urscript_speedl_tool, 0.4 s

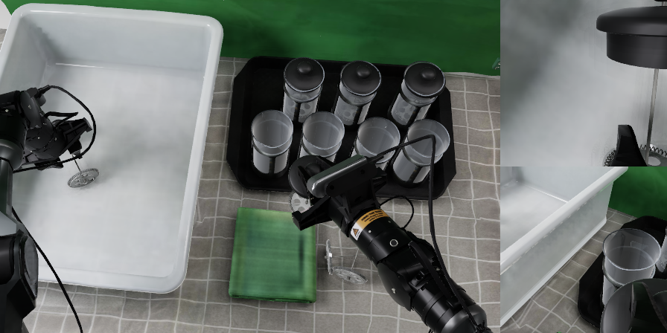R 93 776 351, -45 41 79, 87 1 49, 26. L -332 944 455, 8 98 16, 87 -15 47, 31. Camera 1014, 0 91 42, 100 0 0

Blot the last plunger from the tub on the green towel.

speedl(in_tool([0.079, 0.120, -0.039, -0.26, 0.00, 0.12]), a=5) # right
rq_move(255) # right
speedl(in_tool([-0.004, 0.000, 0.036, 0.02, -0.02, 0.00]), a=5) # left
rq_move(173) # left
